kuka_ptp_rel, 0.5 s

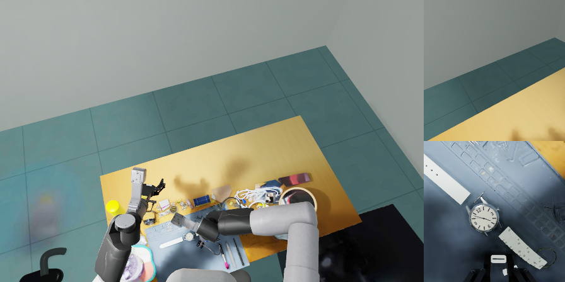R joints 80 14 -118 -97 119 47 -38, 294 21 17, 4 6 -100, 88 -48 0, 18. L joints 0 29 5 -131 -55 64 33, 469 220 241, 82 -11 -57, -15 -99 -2, 70. Camera 65 3 1325, 47 -1 -88, 1 -100 2

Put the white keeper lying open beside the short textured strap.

R: PTP_REL {A1 0.03, A2 -0.08, A3 -0.02, A4 0.19, A5 -0.07, A6 0.04, A7 0.20}
R: GRIP(10.4)
